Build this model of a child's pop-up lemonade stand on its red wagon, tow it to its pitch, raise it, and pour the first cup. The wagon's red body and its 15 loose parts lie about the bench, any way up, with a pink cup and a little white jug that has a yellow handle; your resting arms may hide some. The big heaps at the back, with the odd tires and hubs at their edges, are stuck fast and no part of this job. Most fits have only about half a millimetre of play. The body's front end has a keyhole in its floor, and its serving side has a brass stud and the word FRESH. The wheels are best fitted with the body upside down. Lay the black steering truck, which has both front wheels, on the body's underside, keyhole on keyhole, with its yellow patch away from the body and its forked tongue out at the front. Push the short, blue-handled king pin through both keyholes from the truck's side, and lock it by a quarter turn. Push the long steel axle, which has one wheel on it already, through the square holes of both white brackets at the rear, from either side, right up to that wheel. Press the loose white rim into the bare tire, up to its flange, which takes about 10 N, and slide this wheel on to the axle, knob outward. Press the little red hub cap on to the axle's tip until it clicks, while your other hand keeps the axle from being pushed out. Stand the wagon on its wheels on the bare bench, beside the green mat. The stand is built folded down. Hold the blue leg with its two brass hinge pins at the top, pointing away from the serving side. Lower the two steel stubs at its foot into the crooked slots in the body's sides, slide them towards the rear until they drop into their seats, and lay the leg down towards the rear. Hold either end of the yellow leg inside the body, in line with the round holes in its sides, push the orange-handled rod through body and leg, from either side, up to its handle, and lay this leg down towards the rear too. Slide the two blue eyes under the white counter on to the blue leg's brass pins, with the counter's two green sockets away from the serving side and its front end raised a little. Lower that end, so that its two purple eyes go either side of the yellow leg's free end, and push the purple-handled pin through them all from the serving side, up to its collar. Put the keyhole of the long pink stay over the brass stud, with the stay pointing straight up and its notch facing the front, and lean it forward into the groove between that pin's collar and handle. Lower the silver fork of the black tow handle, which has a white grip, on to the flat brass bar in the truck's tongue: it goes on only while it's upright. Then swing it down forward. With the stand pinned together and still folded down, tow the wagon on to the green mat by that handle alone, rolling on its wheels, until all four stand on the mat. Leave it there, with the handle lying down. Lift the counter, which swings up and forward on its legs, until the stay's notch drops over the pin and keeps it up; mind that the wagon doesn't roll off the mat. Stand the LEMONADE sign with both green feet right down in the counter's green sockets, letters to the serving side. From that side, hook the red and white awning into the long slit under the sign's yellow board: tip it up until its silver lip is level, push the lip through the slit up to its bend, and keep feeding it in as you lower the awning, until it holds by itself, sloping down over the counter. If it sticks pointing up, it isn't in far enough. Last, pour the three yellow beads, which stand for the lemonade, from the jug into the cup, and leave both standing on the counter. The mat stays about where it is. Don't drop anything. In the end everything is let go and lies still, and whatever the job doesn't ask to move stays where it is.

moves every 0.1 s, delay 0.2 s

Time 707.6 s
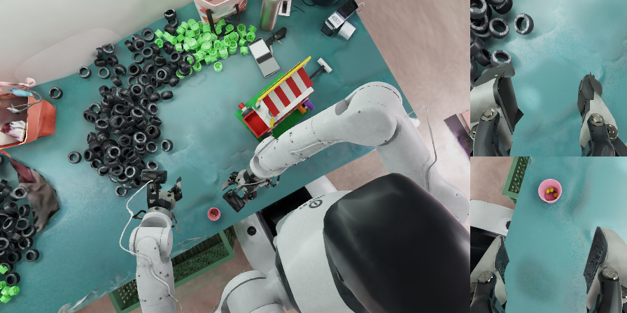C588 R495768223449567445431506572075e571662277 L444755242502577564600500497056e458700123

R492535489498497503500
R495523492e500534507
R494524493499498502500e503537508
R489527491498498504500
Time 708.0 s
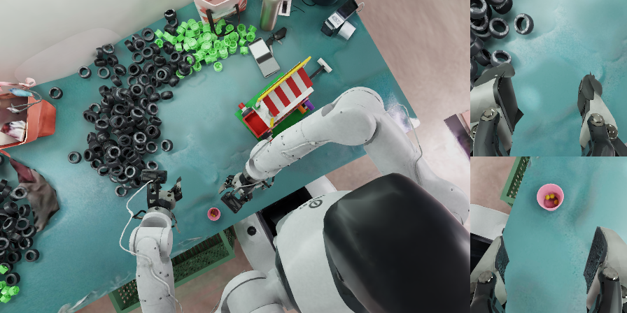C588 R492780220449563442427505568075e567677278 L444755242502577564600500497056e458700123

R491531489498497503500
R495523492e501533499
R496519494499499501500e505531502
R494516494498499502500
